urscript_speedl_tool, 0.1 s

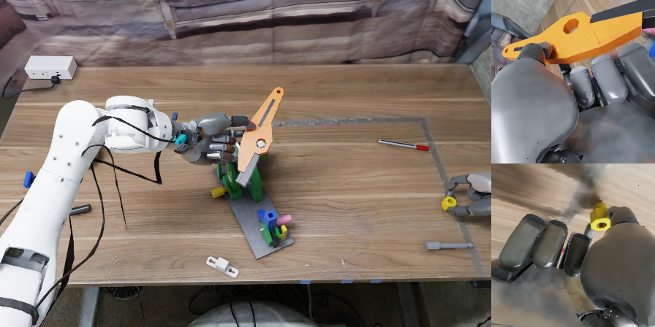R 509 843 464, -34 94 5, -16 -1 -99, 24, tips -41 -144 235, -41 -182 236, -14 -141 137, 7 -140 130, 21 -146 122. L 15 624 520, 100 2 4, -2 99 13, 13, tips -55 158 216, -56 179 216, -25 149 131, -6 151 126, 10 156 118. Camera 877, 0 82 57, 100 0 0

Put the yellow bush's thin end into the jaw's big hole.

speedl(in_tool([-0.195, 0.011, -0.111, -0.01, 0.07, -0.37]), a=5) # right
rq_move(254) # right
set_thumb([0.000, 0.000, 0.000]) # right
set_index([0.000, 0.000, 0.000]) # right
set_middle([0.000, 0.000, 0.000]) # right
set_ring([0.000, 0.000, 0.000]) # right
set_little([0.000, 0.000, 0.000]) # right
speedl(in_tool([0.000, 0.000, 0.000, 0.00, 0.00, 0.00]), a=5) # left
rq_move(255) # left
set_thumb([0.000, 0.000, 0.000]) # left
set_index([0.000, 0.000, 0.000]) # left
set_middle([0.000, 0.000, 0.000]) # left
set_ring([0.000, 0.000, 0.000]) # left
set_little([0.000, 0.000, 0.000]) # left
